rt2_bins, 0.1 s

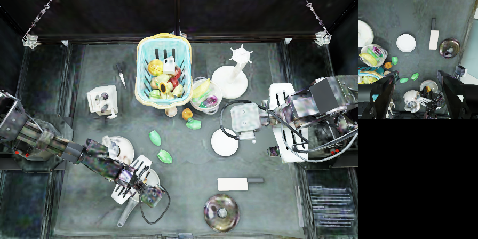R -62 -201 353, 0 9 -100, -100 -4 0, 61. L -138 124 38, -8 -20 -98, 81 -58 5, 35. Camera -205 2 910, 31 -1 -95, -1 -100 1

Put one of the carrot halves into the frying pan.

0 128 128 128 128 128 128 0 128 128 128 128 128 128 255
